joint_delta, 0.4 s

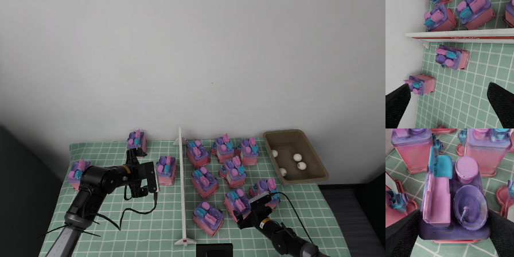R joints 28 62 -6 14 -10 -12, 216 -193 84, 67 30 -68, 40 -92 -1, 77. L joints -17 66 -70 -8 62 71, 280 176 308, 54 -26 -80, -84 -15 -52, 99. Camera -66 22 919, 66 -2 -75, -3 -100 -1

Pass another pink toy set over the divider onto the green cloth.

R503499502498493496522 L500500500500500500501
